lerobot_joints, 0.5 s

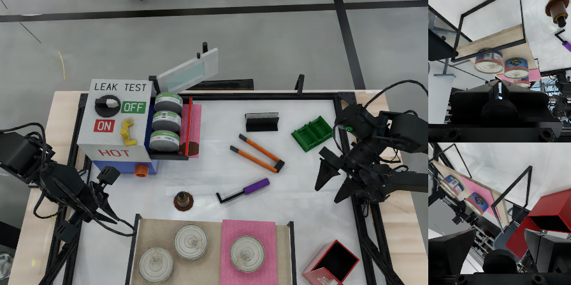R joints -25 42 46 -66 -53 -104, -59 -271 234, -60 60 -53, -21 -76 -62, 72. L joints -30 50 59 -54 0 -1, -130 244 267, -36 -60 -71, 87 -50 -2, 0. Camera -304 9 1034, 43 0 -90, -1 -100 -1
{"right_j1.pos": -25.0, "right_j2.pos": 41.8, "right_j3.pos": 45.5, "right_j4.pos": -66.2, "right_j5.pos": -53.0, "right_j6.pos": -103.6, "right_grip.pos": 90, "left_j1.pos": -29.8, "left_j2.pos": 50.4, "left_j3.pos": 59.5, "left_j4.pos": -54.4, "left_j5.pos": 0.4, "left_j6.pos": -1.2, "left_grip.pos": 0}

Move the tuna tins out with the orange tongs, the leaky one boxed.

{"right_j1.pos": -24.5, "right_j2.pos": 45.3, "right_j3.pos": 46.1, "right_j4.pos": -62.9, "right_j5.pos": -48.7, "right_j6.pos": -108.2, "right_grip.pos": 91, "left_j1.pos": -29.8, "left_j2.pos": 50.4, "left_j3.pos": 59.5, "left_j4.pos": -54.4, "left_j5.pos": 0.4, "left_j6.pos": -1.2, "left_grip.pos": 0}
